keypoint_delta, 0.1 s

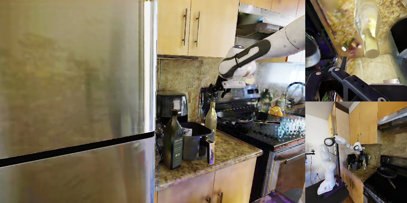R 427 195 1021, -8 90 43, -98 0 -18, 88. Camera 507, 0 22 98, 100 -1 0

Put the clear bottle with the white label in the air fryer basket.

R498503498496498502505499503
